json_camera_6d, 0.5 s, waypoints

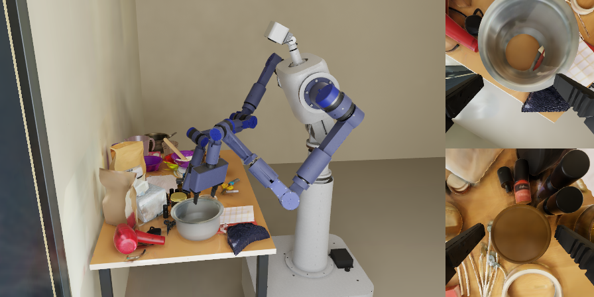R -183 217 1907, -34 88 32, -1 -35 94, 82. L -70 187 1576, -18 84 51, 73 -24 64, 81. Camera 902, 0 -94 -34
{"right": {"position": [-0.183, 0.217, 1.907], "rotation": [-0.939, -0.319, -0.125, -0.007, -0.346, 0.938], "gripper": 0.082}, "left": {"position": [-0.070, 0.187, 1.576], "rotation": [-0.662, -0.483, 0.573, 0.729, -0.235, 0.643], "gripper": 0.081}}

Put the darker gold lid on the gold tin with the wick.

{"right": {"position": [-0.181, 0.218, 1.908], "rotation": [-0.939, -0.321, -0.125, -0.006, -0.347, 0.938], "gripper": 0.082}, "left": {"position": [-0.070, 0.188, 1.578], "rotation": [-0.664, -0.481, 0.573, 0.727, -0.235, 0.645], "gripper": 0.082}}
